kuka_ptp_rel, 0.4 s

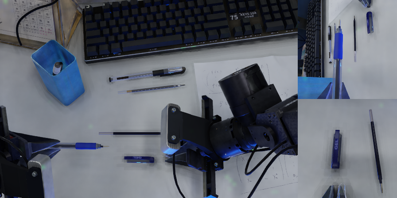R joints 29 113 56 1 -39 -47, 305 1 14, 2 76 -65, 100 -3 0, 7. L joints -2 70 21 9 41 92, 287 188 97, 56 -68 -47, -63 2 -77, 9. Camera -5 0 715, 52 5 -85, 1 -100 -6

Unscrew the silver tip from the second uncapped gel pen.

R: PTP_REL {A1 0.00, A2 0.08, A3 0.13, A4 -0.18, A5 0.00, A6 0.48}
R: GRIP(20.3)
L: PTP_REL {A1 0.10, A2 -0.10, A3 0.02, A4 -0.27, A5 0.13, A6 -0.12}
L: GRIP(0.0)
